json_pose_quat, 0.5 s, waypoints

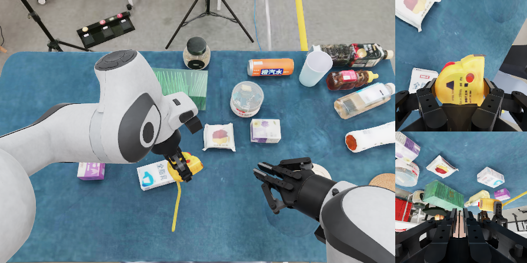R 390 -133 262, 42 65 -64, -84 54 -1, 11. L 394 53 180, -24 -29 -93, -71 -60 37, 66. Camera 235 -21 839, 36 7 -93, 15 -99 -1
{"right": {"position": [0.390, -0.133, 0.262], "rotation": [0.375, -0.435, 0.794, 0.202], "gripper": 0.011}, "left": {"position": [0.394, 0.053, 0.180], "rotation": [0.186, 0.892, -0.408, -0.052], "gripper": 0.066}}

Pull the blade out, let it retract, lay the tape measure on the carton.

{"right": {"position": [0.384, -0.140, 0.270], "rotation": [0.374, -0.435, 0.794, 0.201]}, "left": {"position": [0.393, 0.133, 0.122], "rotation": [0.015, 0.836, -0.548, -0.003], "gripper": 0.026}}
